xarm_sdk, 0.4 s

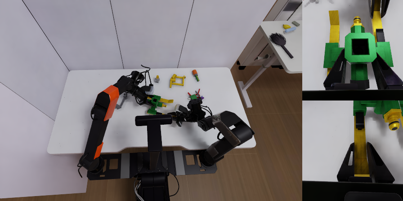R 230 -109 54, 28 83 -49, 94 -33 -2, 21. L 312 -27 77, -27 -76 -59, -95 32 2, 40. Camera -144 24 921, 49 -3 -87, -5 -100 1
right.set_servo_cartesian([230.1, -108.6, 53.8, -177.5, -60.7, 68.3])
right.set_gripper_position(196)
left.set_servo_cartesian([312.1, -26.9, 77.4, 178.5, -53.6, -107.4])
left.set_gripper_position(365)

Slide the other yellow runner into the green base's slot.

right.set_servo_cartesian([231.2, -106.8, 52.2, -178.1, -61.5, 69.2])
right.set_gripper_position(0)
left.set_servo_cartesian([311.8, -26.9, 77.3, 178.5, -53.6, -106.9])
left.set_gripper_position(0)
